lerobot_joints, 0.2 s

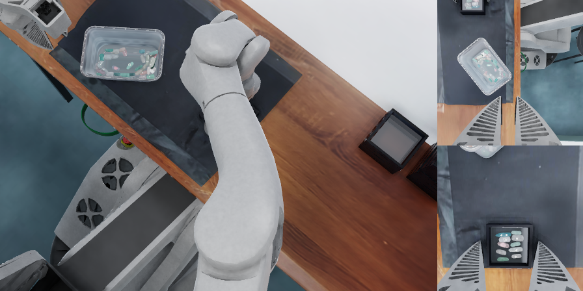R joints 2 -4 -108 -62 31 -55 59, 547 -1 21, 0 -1 -100, 100 -3 0, 108. L joints -65 66 158 -128 -31 43 -60, 408 311 177, 3 0 -100, -100 1 -3, 27. Camera 267 -212 1097, 19 17 -97, 65 -76 0
{"right_j1.pos": 1.7, "right_j2.pos": -4.2, "right_j3.pos": -107.7, "right_j4.pos": -62.0, "right_j5.pos": 31.4, "right_j6.pos": -55.0, "right_j7.pos": 58.6, "right_grip.pos": 90, "left_j1.pos": -65.3, "left_j2.pos": 65.8, "left_j3.pos": 157.6, "left_j4.pos": -127.6, "left_j5.pos": -31.0, "left_j6.pos": 42.6, "left_j7.pos": -59.6, "left_grip.pos": 22}

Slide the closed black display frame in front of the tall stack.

{"right_j1.pos": 1.6, "right_j2.pos": -4.0, "right_j3.pos": -107.7, "right_j4.pos": -61.7, "right_j5.pos": 31.3, "right_j6.pos": -55.0, "right_j7.pos": 58.6, "right_grip.pos": 85, "left_j1.pos": -65.3, "left_j2.pos": 65.8, "left_j3.pos": 157.6, "left_j4.pos": -127.6, "left_j5.pos": -31.0, "left_j6.pos": 42.6, "left_j7.pos": -59.6, "left_grip.pos": 23}
